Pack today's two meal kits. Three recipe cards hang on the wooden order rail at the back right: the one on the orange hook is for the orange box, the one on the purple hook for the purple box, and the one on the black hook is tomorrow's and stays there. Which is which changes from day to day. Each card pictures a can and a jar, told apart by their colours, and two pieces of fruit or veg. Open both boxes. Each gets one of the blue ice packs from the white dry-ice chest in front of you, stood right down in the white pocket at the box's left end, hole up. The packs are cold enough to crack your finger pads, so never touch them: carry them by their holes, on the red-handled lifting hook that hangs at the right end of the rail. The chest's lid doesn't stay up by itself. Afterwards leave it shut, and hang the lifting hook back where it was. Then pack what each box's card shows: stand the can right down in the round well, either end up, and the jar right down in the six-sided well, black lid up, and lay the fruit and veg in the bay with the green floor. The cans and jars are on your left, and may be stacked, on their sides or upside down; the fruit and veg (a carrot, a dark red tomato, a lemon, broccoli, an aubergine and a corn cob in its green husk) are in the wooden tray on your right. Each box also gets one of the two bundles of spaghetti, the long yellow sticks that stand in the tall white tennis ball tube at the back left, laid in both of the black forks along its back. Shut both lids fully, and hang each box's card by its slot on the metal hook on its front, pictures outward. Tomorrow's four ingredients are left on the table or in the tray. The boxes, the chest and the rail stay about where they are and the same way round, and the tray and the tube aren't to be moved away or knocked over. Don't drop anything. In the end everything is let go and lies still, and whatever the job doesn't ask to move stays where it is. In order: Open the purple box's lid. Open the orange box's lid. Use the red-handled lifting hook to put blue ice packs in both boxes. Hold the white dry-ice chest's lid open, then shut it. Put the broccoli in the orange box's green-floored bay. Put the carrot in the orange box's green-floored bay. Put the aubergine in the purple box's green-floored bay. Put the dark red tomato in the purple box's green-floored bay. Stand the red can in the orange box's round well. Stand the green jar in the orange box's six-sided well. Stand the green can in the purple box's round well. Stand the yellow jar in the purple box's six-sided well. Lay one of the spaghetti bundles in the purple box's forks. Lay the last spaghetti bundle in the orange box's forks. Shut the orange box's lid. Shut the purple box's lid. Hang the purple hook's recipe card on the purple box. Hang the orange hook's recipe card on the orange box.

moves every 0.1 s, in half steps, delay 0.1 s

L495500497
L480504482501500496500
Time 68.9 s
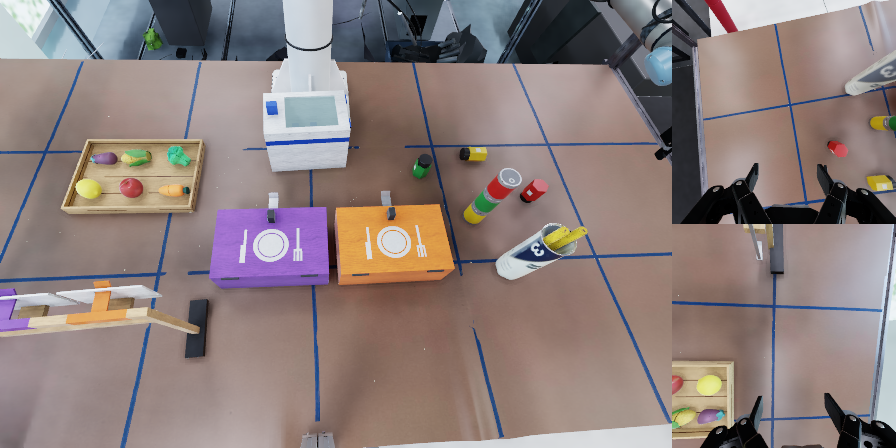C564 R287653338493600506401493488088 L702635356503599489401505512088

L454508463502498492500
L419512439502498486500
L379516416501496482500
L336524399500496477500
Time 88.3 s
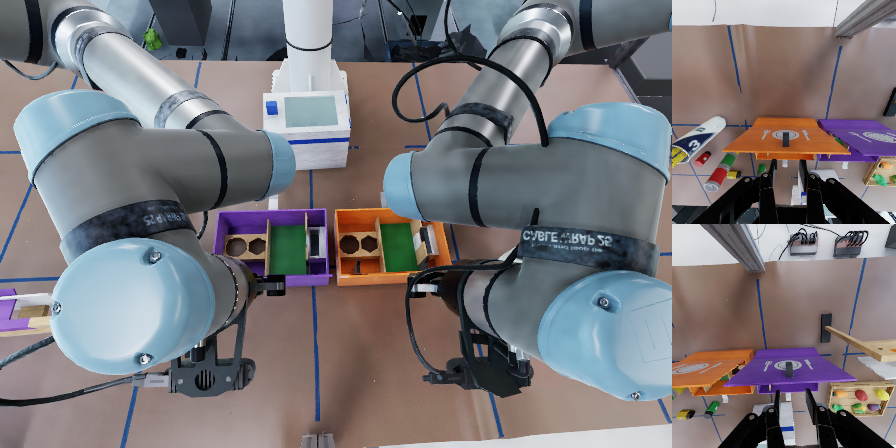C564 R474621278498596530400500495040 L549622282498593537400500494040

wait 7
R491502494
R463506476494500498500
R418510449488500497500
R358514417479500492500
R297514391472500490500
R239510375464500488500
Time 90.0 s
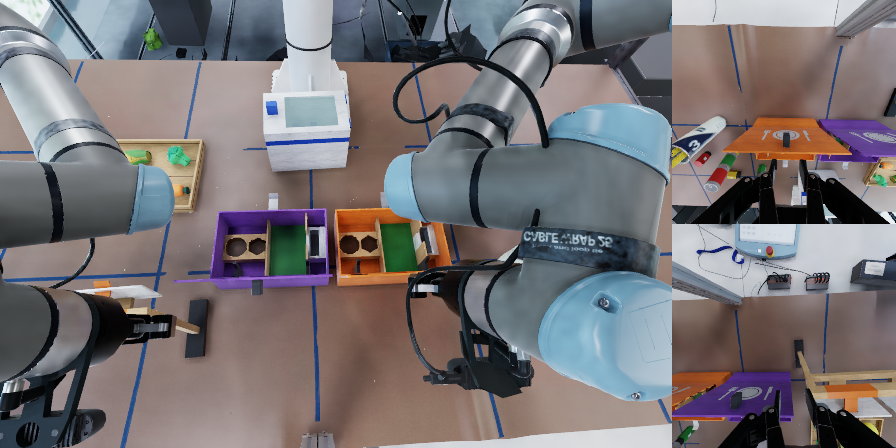C564 R439624260504599512400505494040 L549622282498593537400500494040

R201474440458500493500
R249476454464500495500
R204460469456498493500
R280468485468498496500
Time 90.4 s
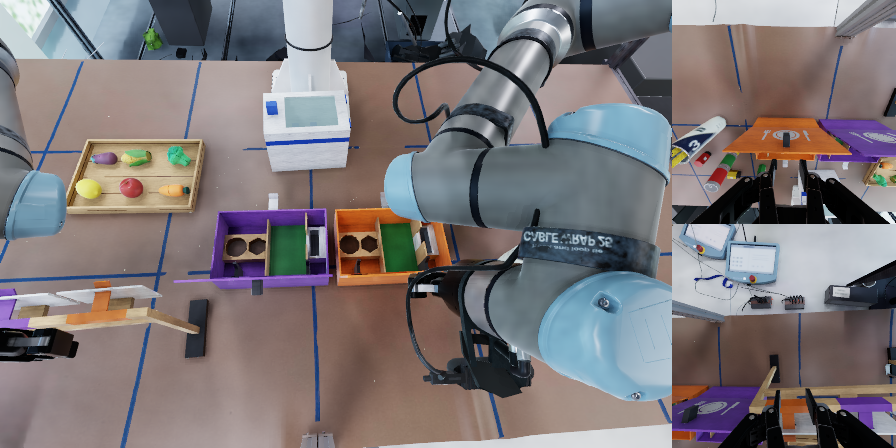C564 R408622252507600497400507493040 L549622282498593537400500494040

R236452505460498496500
R299462509470500496500
R254446532462500496500
R223430561455500498500
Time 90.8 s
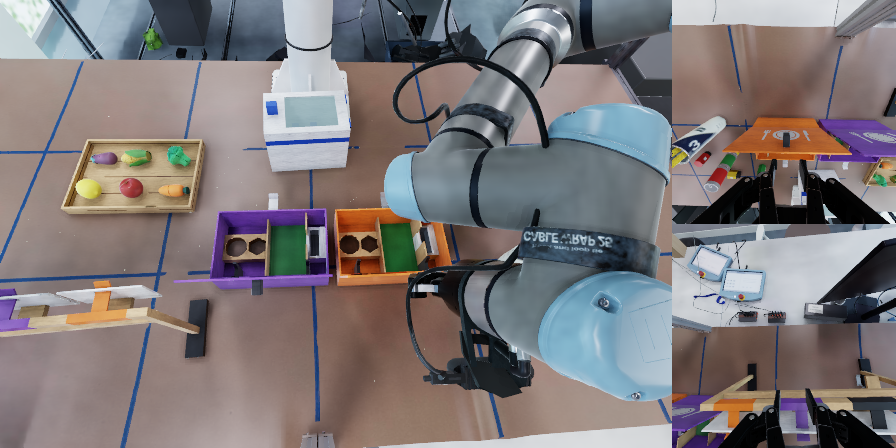C564 R380617251509598482401508491040 L549622282498593537400500494040

R272440558463500499500
R256426586456500501500
R259416612454500500500
R311432595463500500500
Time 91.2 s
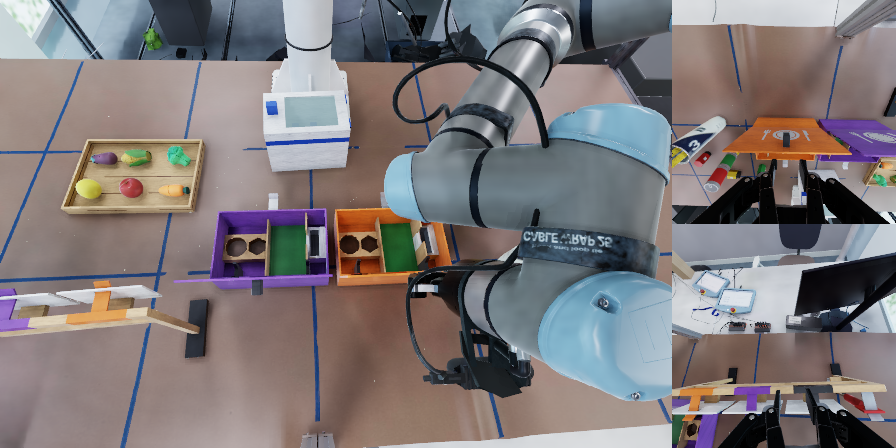C564 R350609258510593466401507490040 L549622282498593537400500494040

R312424616460500502500
R328422628460500504500
R337418641460500504500
R355420642462502504500
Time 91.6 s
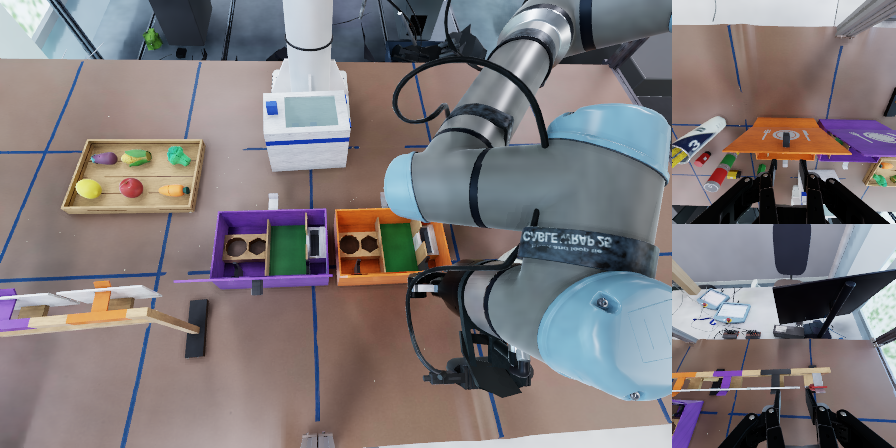C564 R327600271509586450401504488040 L549622282498593537400500494040

R384432627468502504500
R418448598474502504500
R449466567483500502500
R471480540491500502500
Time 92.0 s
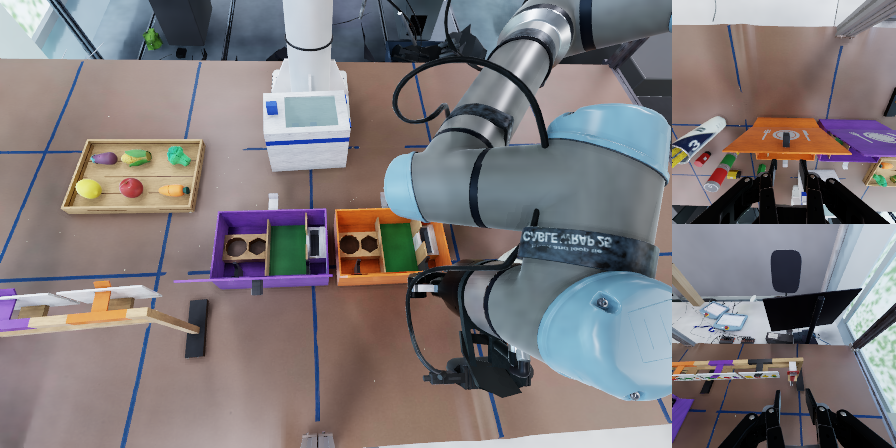C564 R312592286508579439401501489040 L549622282498593537400500494040

R484490521
R491496510
R494498507
R497500503
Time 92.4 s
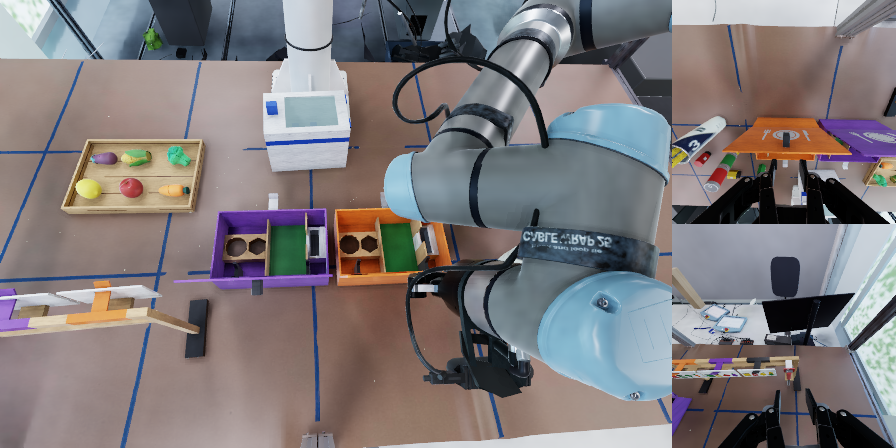C564 R310590289507577437401500488040 L549622282498593537400500494040

R497500503
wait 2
R500514494
R498548475
R499600450
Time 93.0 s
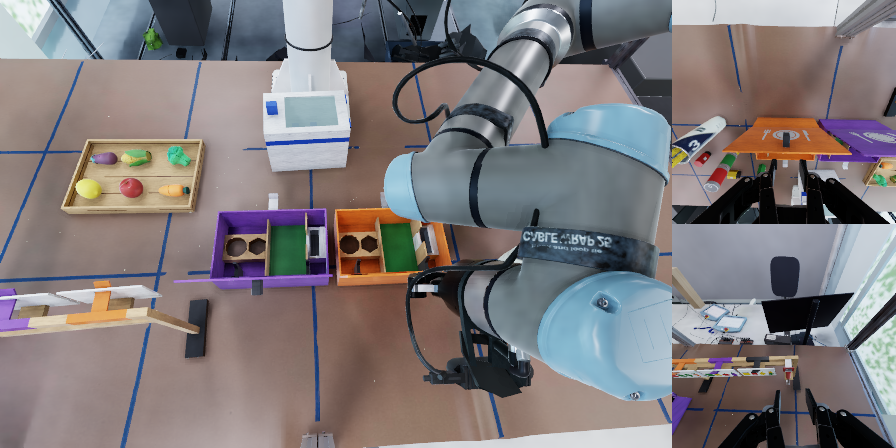C564 R309590290507577437401500489040 L549622282498593537400500494040

R498658429
R504706416
R507736419
R510744432
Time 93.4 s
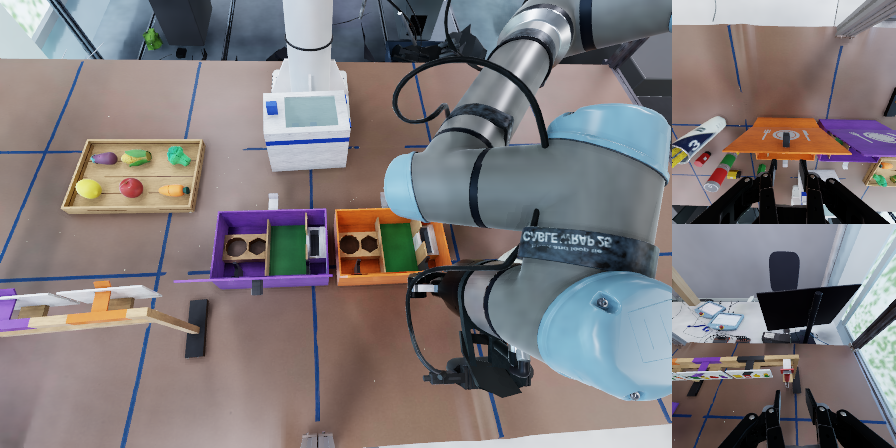C564 R308607283507577437401500489040 L549622282498593537400500494040

R513724450
R513678468
R511620480
R509570490
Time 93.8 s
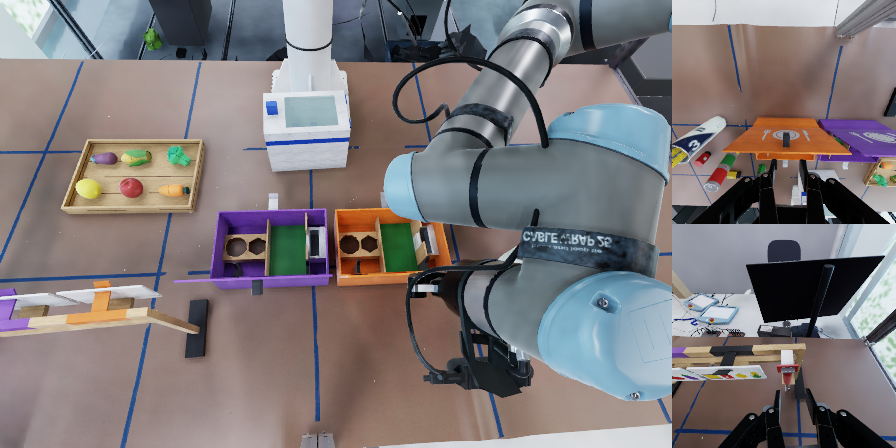C564 R309633276507577437401500489040 L549622282498593537400500494040

R506536493
R505518495
R505508495
R505504495
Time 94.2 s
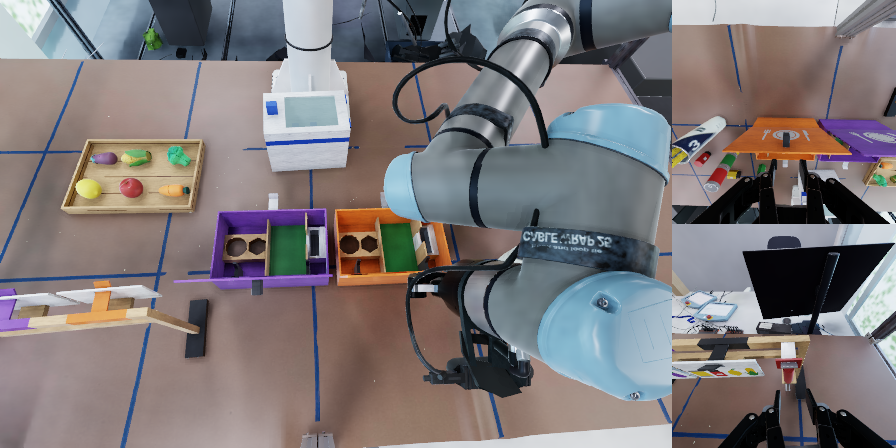C564 R309640275507577437401500489040 L549622282498593537400500494040

R505502497
R503500497
hold
hold
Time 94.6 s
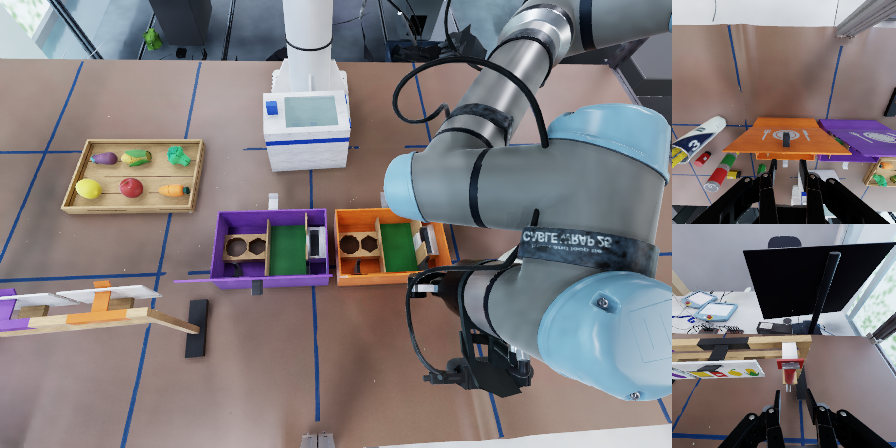C564 R310640275507577437401500488040 L549622282498593537400500494040

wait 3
L493496504499506502500
L473486516495518503500
L447472536490536506500
L425458559485554509500
L412446582481568509500
L407434602479578511500
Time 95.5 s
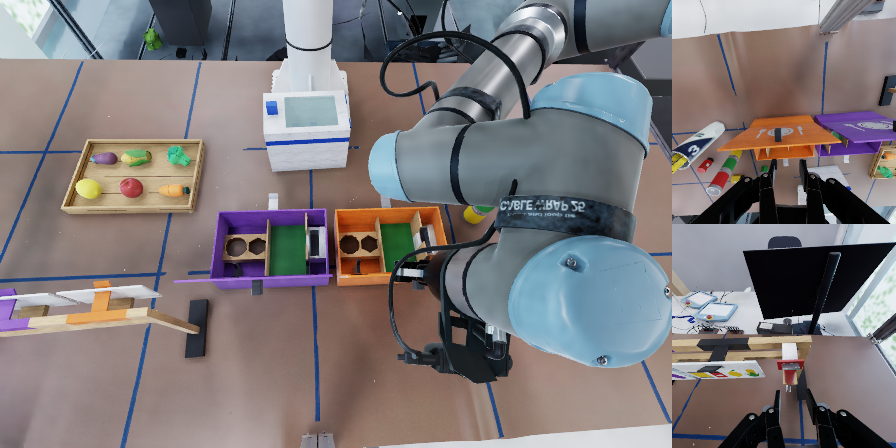C564 R310640275507577437401500489040 L543618286500594534400498507040

L411430611477580510500
L426434609479574509500
L447448590484558506500
L469466562489538503500
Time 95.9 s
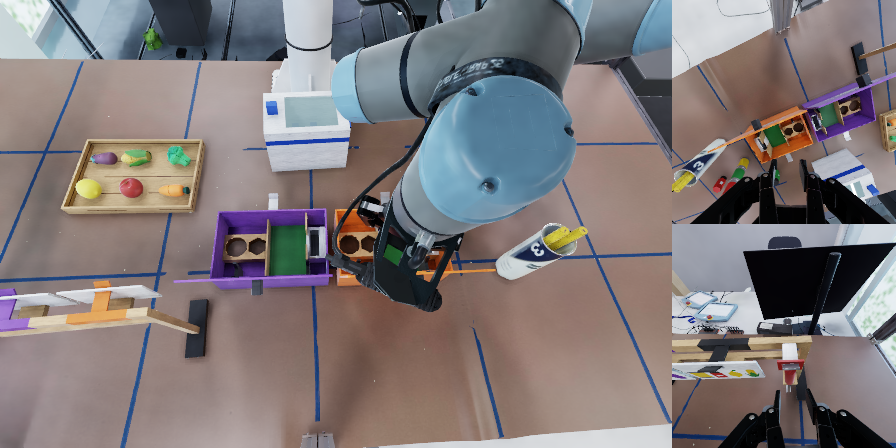C564 R310640275507577437401500488040 L531610298505597524408495539040

L484482537493522502500
L494494521498512501500
L499500510
L503504505
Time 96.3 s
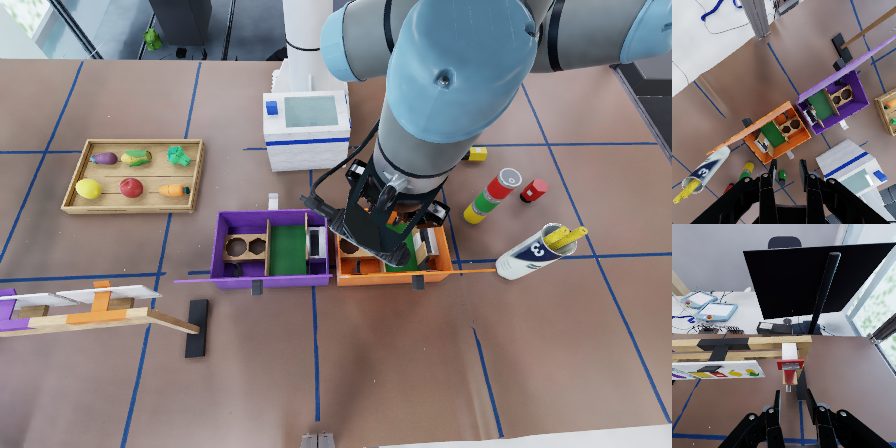C564 R310640275507577437401500489040 L528606303507598519414496550040

L503504503
L504504501
L504504501
hold
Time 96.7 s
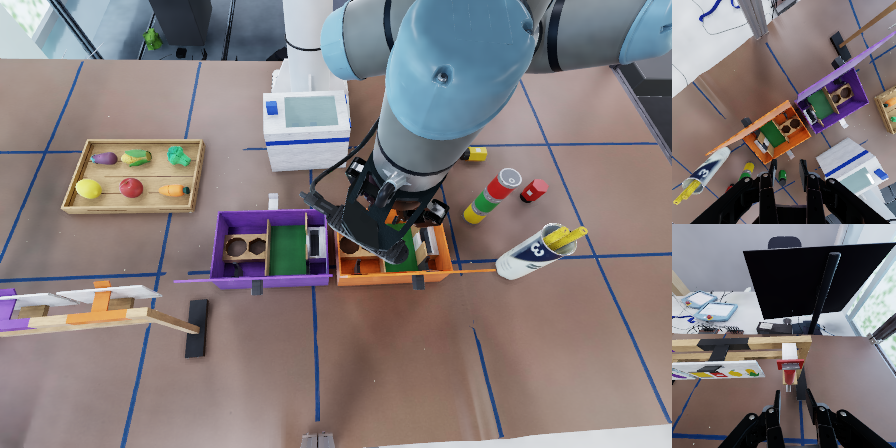C564 R310640275507577437401500489040 L528606304507598520414496551040

hold
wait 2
L495508505498502499500
L478538519496512501500
L456578542491528504500
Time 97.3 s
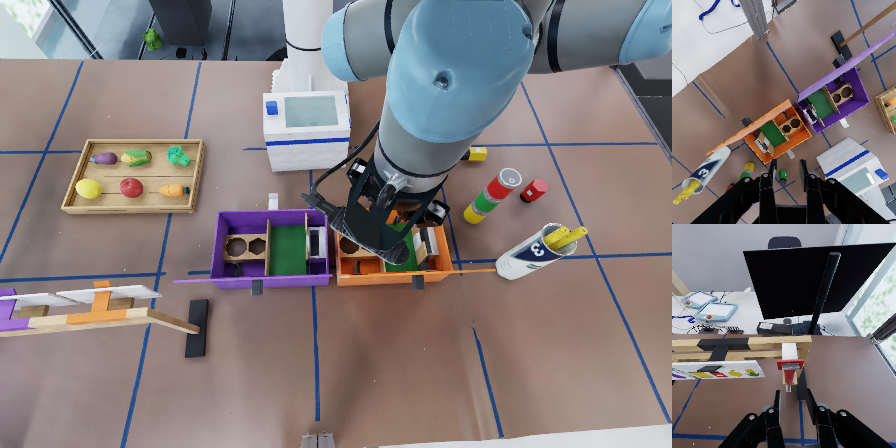C564 R310640275507577437401500489040 L528607304507598520414496551040

L427624574485544509500
L396664613477560515500
L365688657472574521500
L388650636476560519500
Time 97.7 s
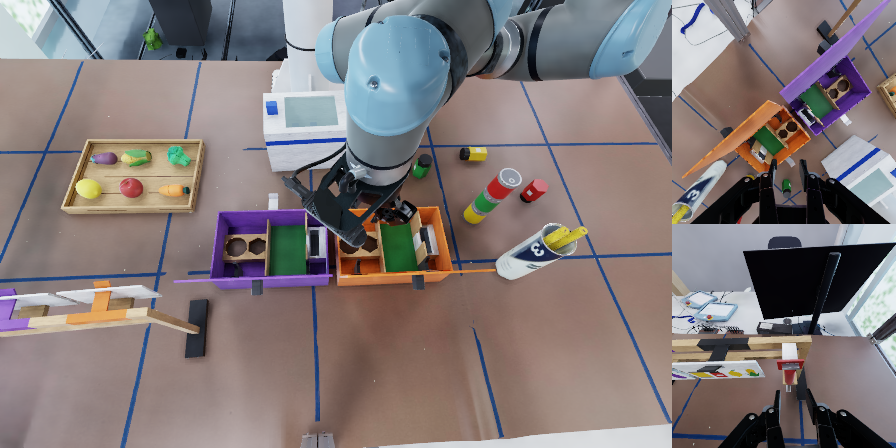C564 R310640275507577437401500488040 L521620312507599513424497565040

L370648670474564526500
L356634710472568536500
L383600676477554531500
L370586716475558541500
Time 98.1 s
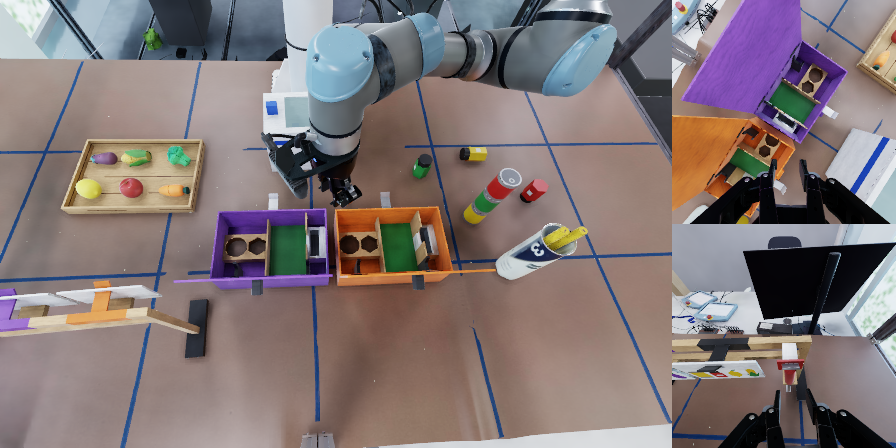C564 R310640275507577437401500488040 L505640332499600501445498584040

L368560750474556551500
L396538706479544542500
L394512735480544551500
L404482748481540555500
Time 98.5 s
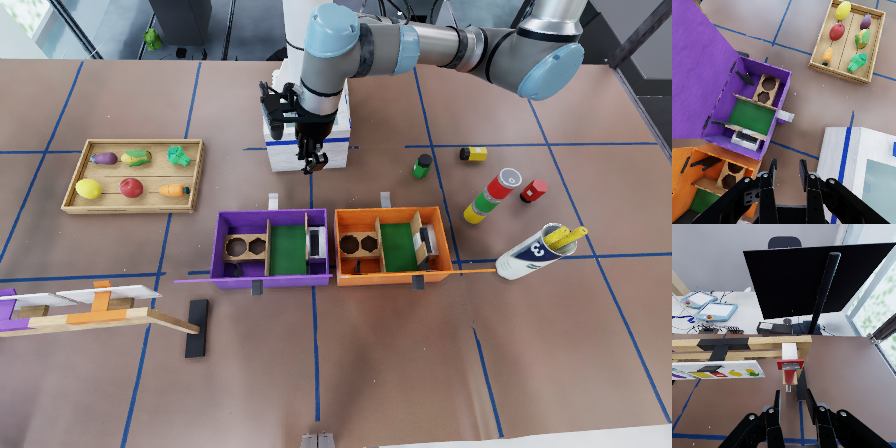C564 R310640275507577437401500489040 L490649358481598493466500594040

L427476698486532546500
L436454704487528548500
L449438691491524549500
L460430676492520545500
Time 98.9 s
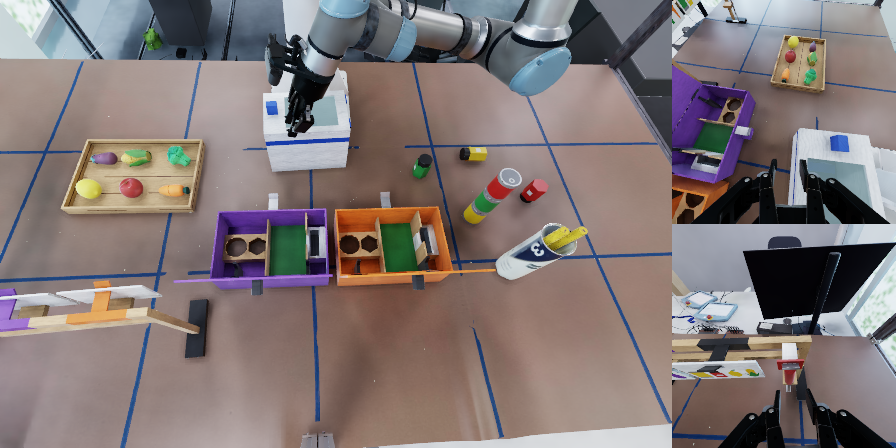C564 R310640275507577437401500489040 L480647384460591492480500598040

L471436641496516538500
L481452594497510526500
L490470555498506516500
L495482528500502508500
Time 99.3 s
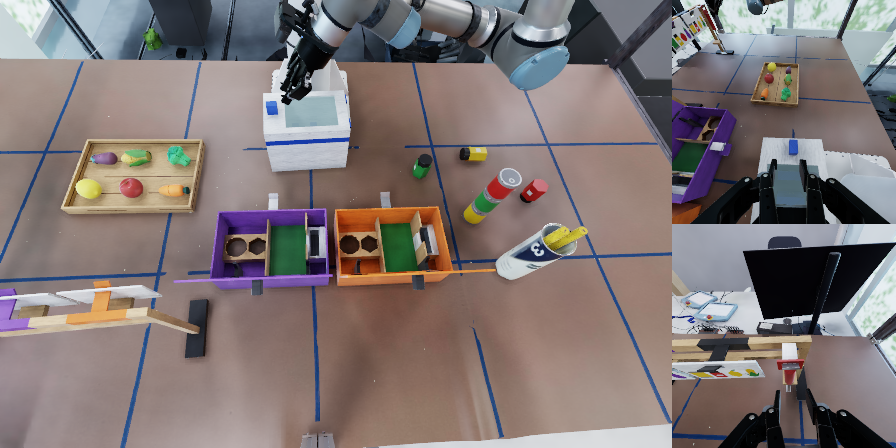C564 R310640275507577437401500489040 L476640402446584493487500599040

L496490514
L498494506
L498496501
hold
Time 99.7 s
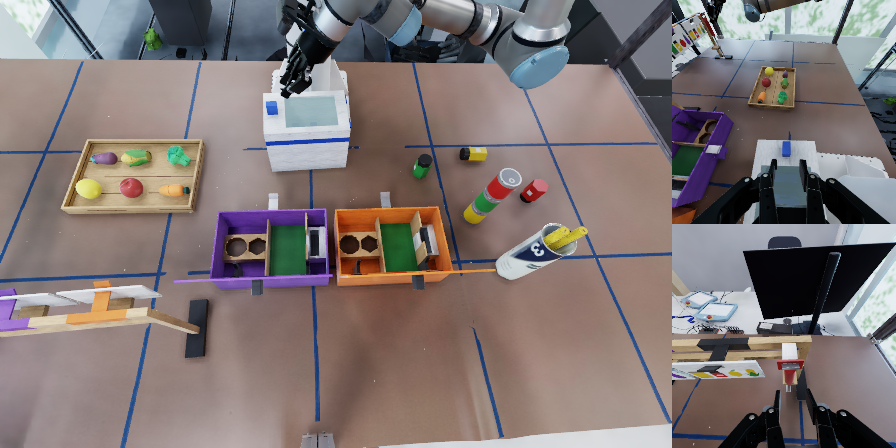C564 R310640275507577437401500489040 L476639405443582493488500599040

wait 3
R501502498 L492508498
R502506494 L486518496
R502510492 L480530497500502500500
R505512489 L476538496
R505512489500502500500 L474540497
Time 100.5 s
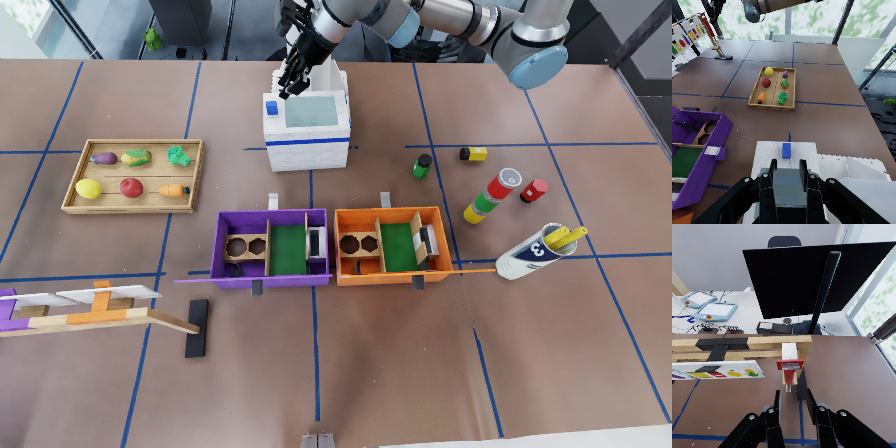C564 R310641274507577437401500489040 L475640404443582493488500599040

R505518483 L474540497500504500500
R506524477501502502500 L473542499
R507526475 L476538498
R505530472 L478534498
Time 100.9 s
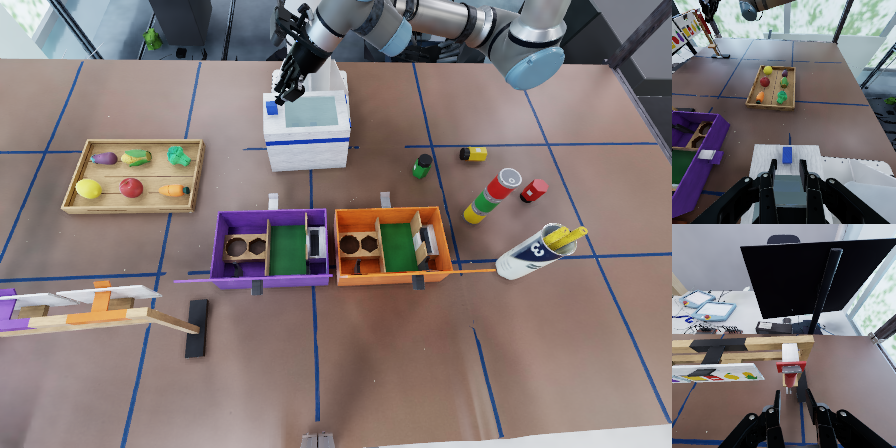C564 R310643273507577437401500489040 L472645404443582494489500599040

R506532470 L482528499
R506534470 L484524500
R504536468 L485522500
R504538468 L485522500
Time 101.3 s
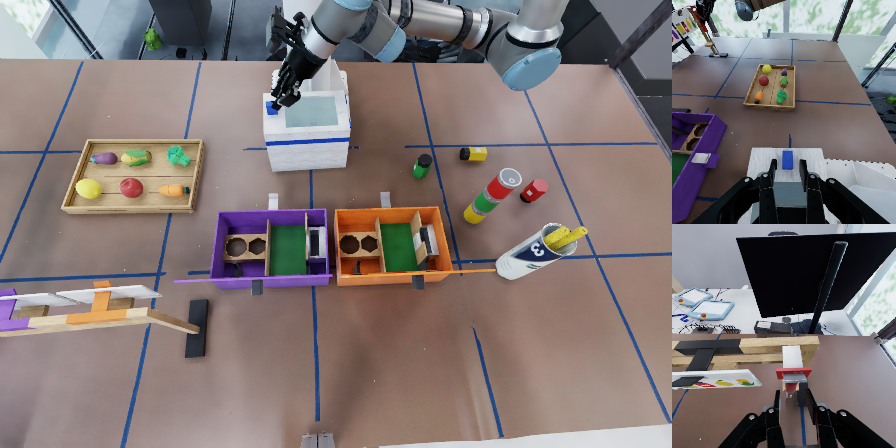C564 R311647269506578437401499490040 L469648403443582494490500599040

R504538468 L485520500
R503534472 L488518499
R504526478 L490516499
R503520482 L492516500
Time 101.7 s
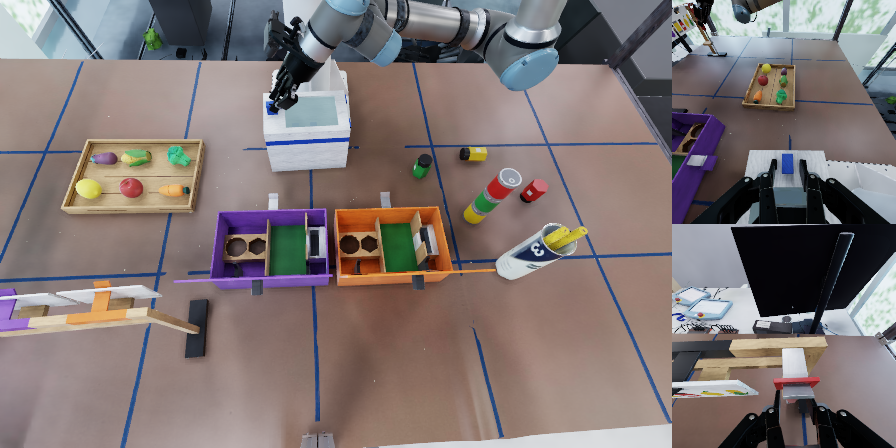C564 R311651266506578437401499490040 L468651403443582494490500599040

R503514488500500500460 L494512500498500499460
R502508492500500500460 L496508501498500499460
R501504496500500500460 L498504501500500500460
R502500499
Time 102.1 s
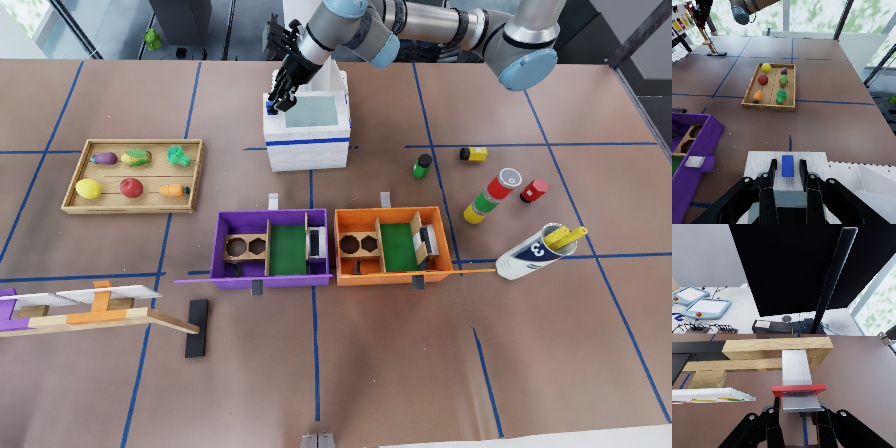C564 R311653264506578437401499490037 L467652403443582494490500599036

R502498501500500500467 L500500500500500500468
R502498501500500500480 L500500500500500500481
R500498506508500500480 L504488501499500502481
R500496515516500500480 L506476502498500506481
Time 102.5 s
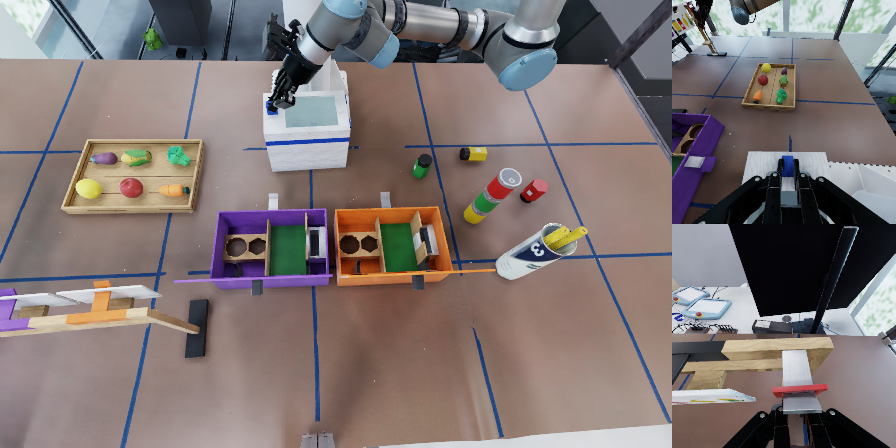C564 R312653264506578437401499490020 L467652403443582494490500599019

R499496520522500502490 L508464502499500510490
R498496522524500502490 L508460502499500512490
R496494524526500503490 L510456501499500512490
R496494524528500503490 L514454502499500512490
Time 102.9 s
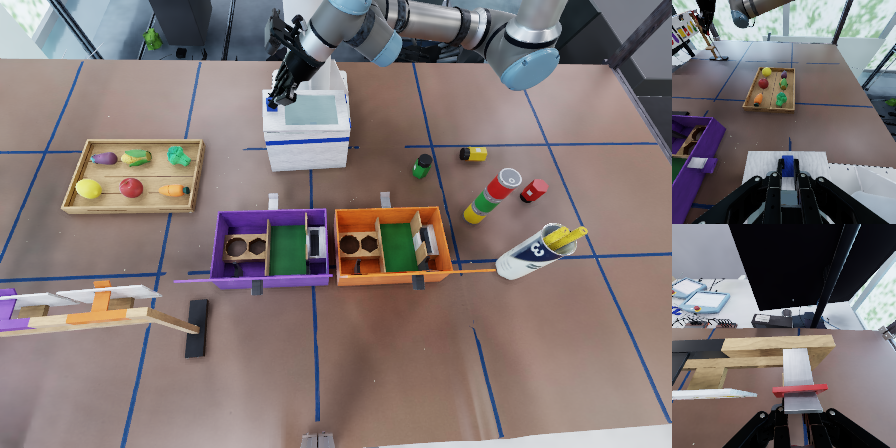C564 R311653266505583444401499490020 L467649404440580494490500599019

R498492524530500504490 L516452500498500514490
R498492524531500502490 L516452500498500514490
R498490524531500502490 L518454501498500514490
R498490524531500502490 L521454499498500514490
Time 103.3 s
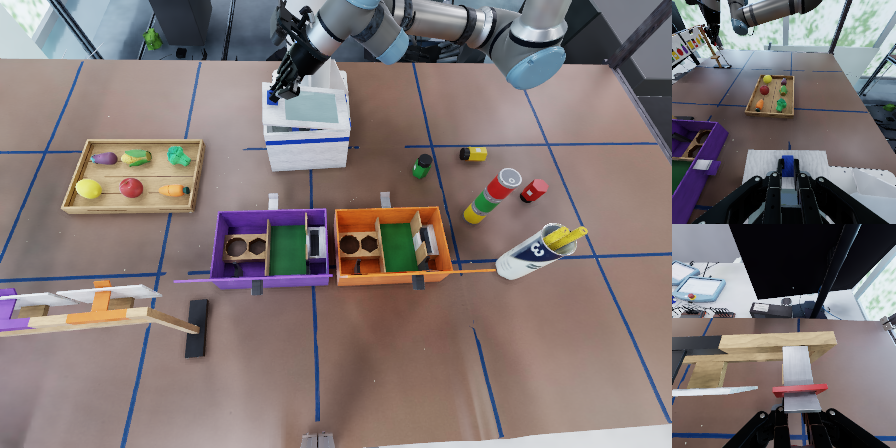C564 R311653269504589454401499490020 L469643404436577493490500599019

R498488524531500502490 L523454500499500512490
R498488524530500504490 L523454500499500512490
R499486520522500502490 L525456500499500512490
R497484518514500502490 L527456501499500512490
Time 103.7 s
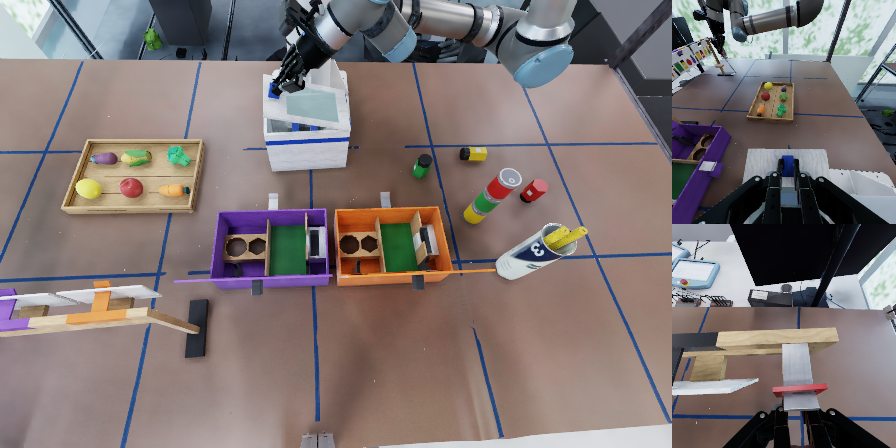C564 R311652272503594466401499490020 L471638404432573493490500599019

R498484516508500500490 L529456501498500514490
R498482514 L529458501498500514490
R498482514 L529460501498500514490
R496484515 L531460502499500512490
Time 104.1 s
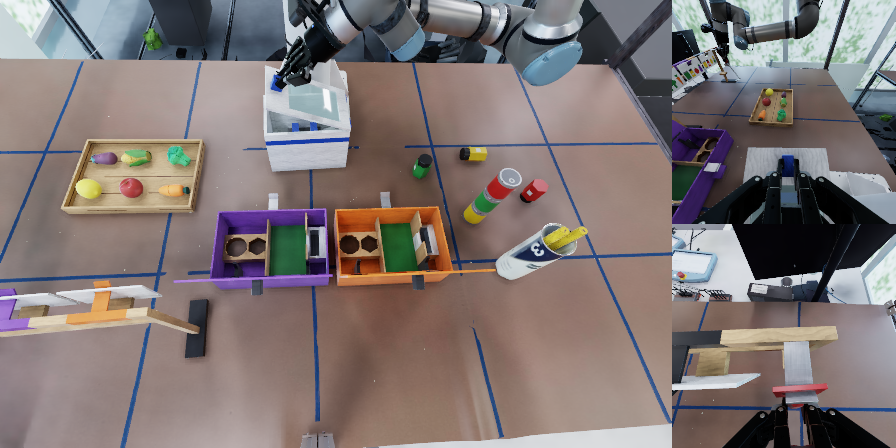C564 R311650273503596471401499489020 L474633404428569492490500599019

R495484517 L532460502499500512490
R495486517 L532462502499500512490
R496486515 L534464503499500512490
R496486514 L536464503499500512490
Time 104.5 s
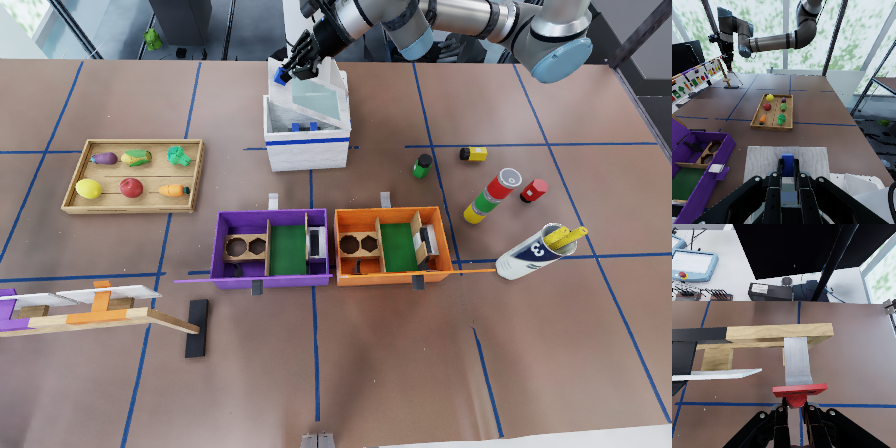C564 R311648275503596471401500489020 L477628404424565492490501599019

R494486513 L536464503498500514490
R495486511 L536466503499500512490
R496484514 L538468504499500512490
R496482514 L539468502499500512490
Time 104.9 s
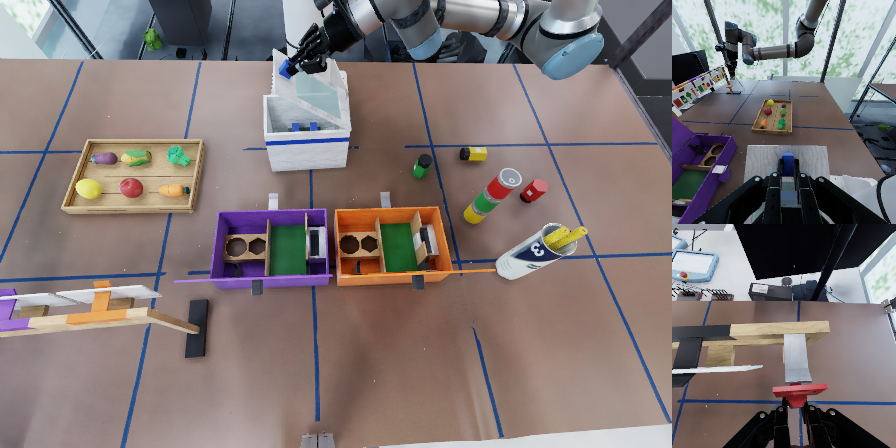C564 R311647276503596471401500489020 L481624405421560491490501599019

R498480516 L541470502499500512490
R498480516 L541472502499500512490
R500480515 L543472503499500512490
R502480515 L543474503499500512490
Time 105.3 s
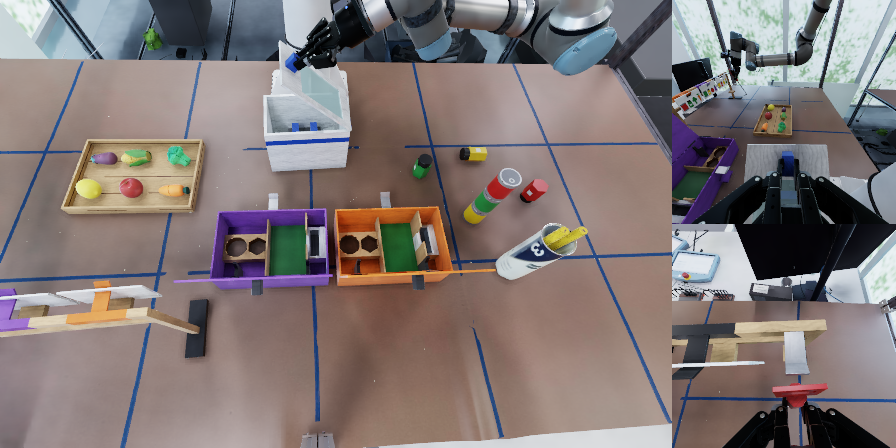C564 R311645278503596471401500489020 L485620405418556491490501599019

R505480514 L545474504498500514490
R505480514 L543476503499500512490
R507478514 L545478504499500512490
R509478515 L545480504499500512490
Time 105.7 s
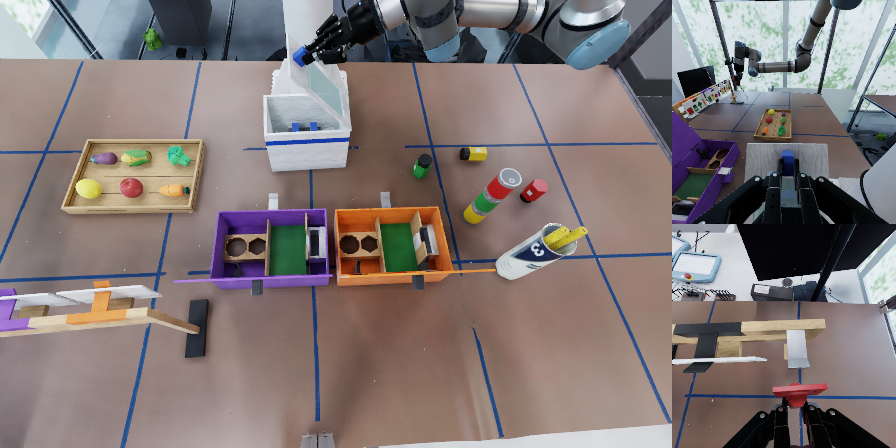C564 R312643279503596471401500489020 L490617406415551491490501599019

R509476515 L547480504499500512490
R509478513 L547482504499500512490
R508482510 L537486501500500508490
R504488507 L535488501500500508490
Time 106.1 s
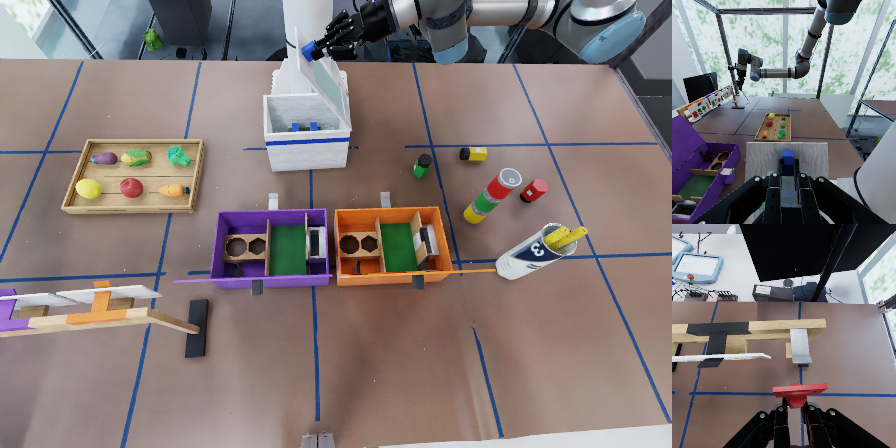C564 R313640280503596471401500489020 L495614406412546491490501599019

R500492506 L532490502500500508490
R499496504 L533492500500500508490
R497498503 L533492500500500508490
R497498503 L531494502500500508490
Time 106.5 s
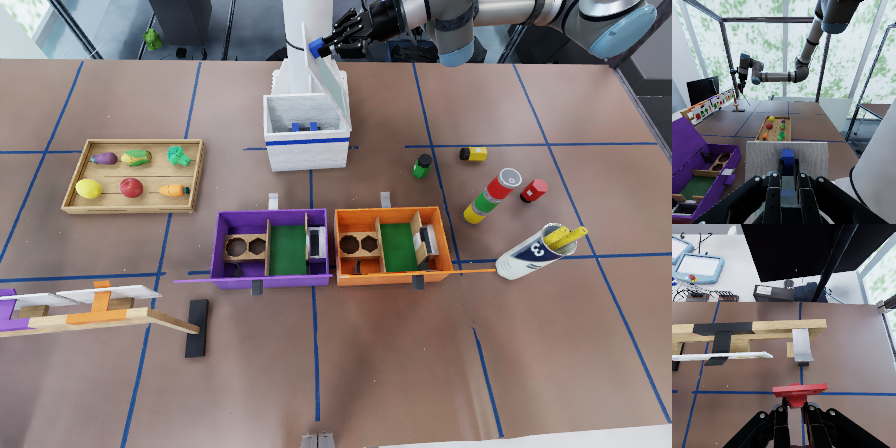C564 R314639281503596471401500489020 L499613407410543491490500599019

L529494501498500506490
L525496500
L523496500499500504490
L521498499
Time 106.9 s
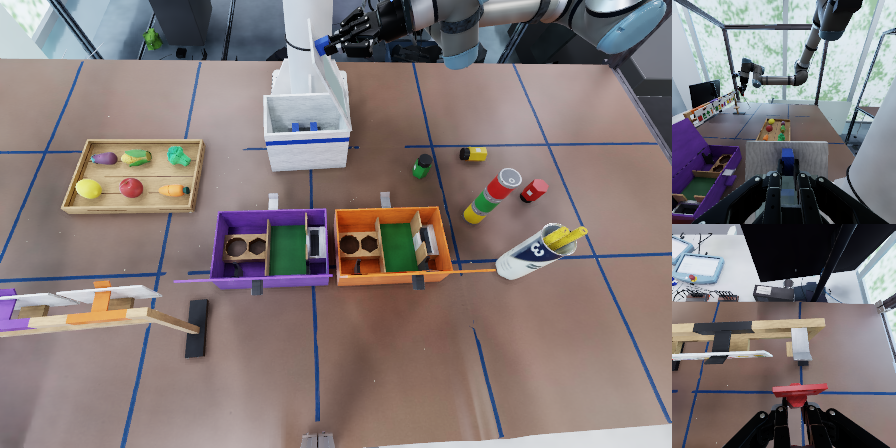C564 R313639281503596471401500490020 L502612407409540491490500599019

L521498499499500504490
L519498499
L519500499
L517500498499500504490
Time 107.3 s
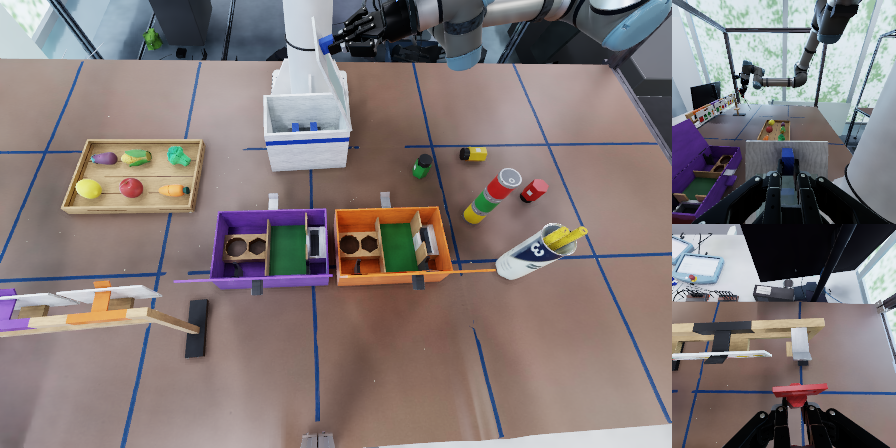C564 R313639281503596471401500490020 L504611407408538491490500600019

L515500498
L515500498
L513502499
L513502499499498502490
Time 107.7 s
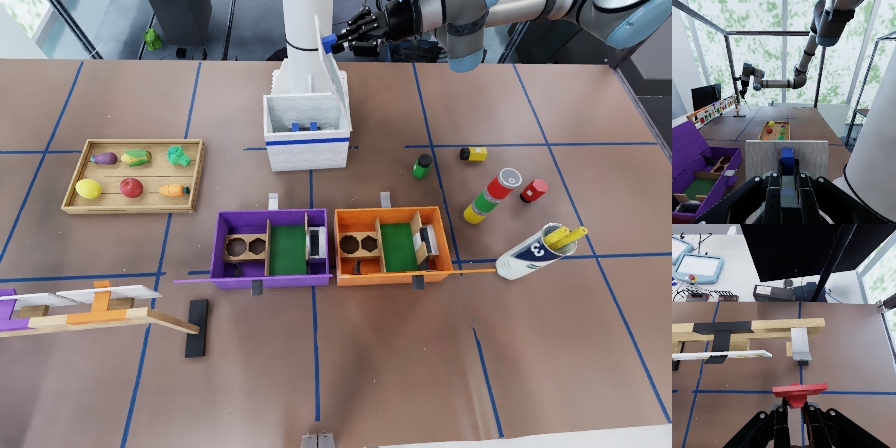C564 R313639281503596471401500490020 L505611408407537491490500600019

L513502499
L511502499
L511502499499500502490
L511502499
